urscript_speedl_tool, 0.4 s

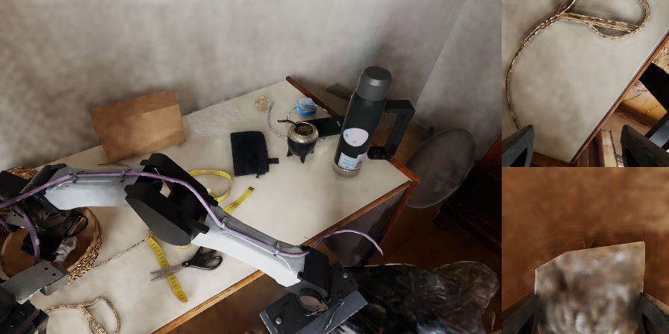R -448 665 366, -38 92 7, 20 1 98, 66. L -379 586 162, 0 100 -1, 86 0 -51, 60. Camera 712, 0 74 67, 100 -1 0

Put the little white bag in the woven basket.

speedl(in_tool([0.005, 0.000, -0.020, 0.01, 0.00, 0.00]), a=5) # right
rq_move(37) # right
speedl(in_tool([0.000, 0.000, 0.000, 0.00, 0.00, 0.00]), a=5) # left
rq_move(16) # left
